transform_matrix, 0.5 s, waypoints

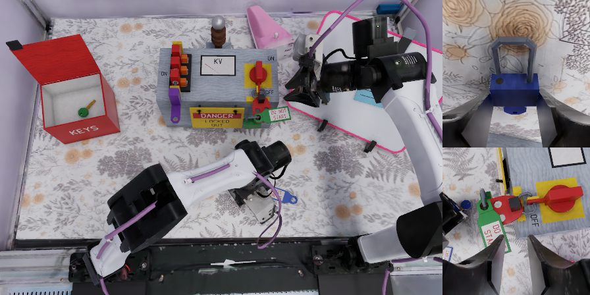R 357 -133 251, 18 85 -50, 98 -18 4, 26. L 224 -23 15, -1 2 -100, -54 84 2, 42. Camera 22 27 893, 31 -1 -95, -3 -100 0
right matrix: 0.053 0.983 0.178 0.357 0.500 -0.181 0.847 -0.133 0.864 0.045 -0.501 0.251; gripper: 0.026
left matrix: -0.844 -0.537 -0.009 0.224 -0.537 0.843 0.018 -0.023 -0.002 0.020 -1.000 0.015; gripper: 0.042

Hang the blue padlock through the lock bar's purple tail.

right matrix: 0.057 0.982 0.183 0.348 0.500 -0.186 0.846 -0.129 0.864 0.043 -0.501 0.250; gripper: 0.066
left matrix: -0.839 -0.545 -0.010 0.209 -0.545 0.839 -0.004 -0.002 0.010 0.002 -1.000 0.095; gripper: 0.030
